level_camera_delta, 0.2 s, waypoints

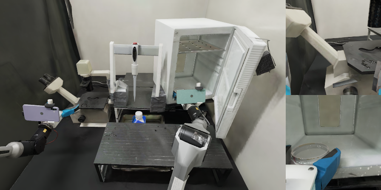R 243 506 785, -2 3 100, 100 -1 2, 105. L -458 530 691, 2 4 100, 100 7 -2, 116. Camera 599, 0 56 83, 100 0 0

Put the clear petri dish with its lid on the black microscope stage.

R500500503500500500495 L500500500
